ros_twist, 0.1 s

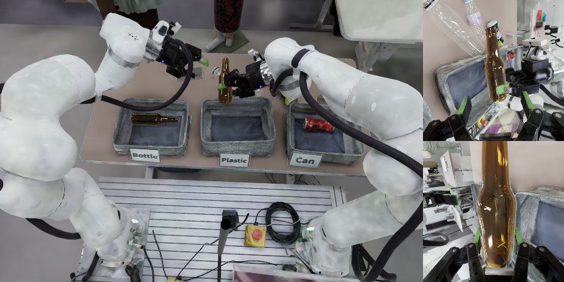R 450 13 198, 0 82 -57, 0 -57 -82, 54. L 489 98 263, 1 -82 -58, 0 -58 82, 84. Camera -178 29 1046, 44 2 -90, 4 -100 0

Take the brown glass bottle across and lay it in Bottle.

right_twist: {linear: {x: 0.001, y: 0.000, z: 0.004}, angular: {x: 0.00, y: 0.00, z: 0.00}}
right_gripper: {position: 0.035}
left_twist: {linear: {x: -0.001, y: -0.151, z: -0.107}, angular: {x: 0.00, y: 0.00, z: 0.00}}
left_gripper: {position: 0.084}
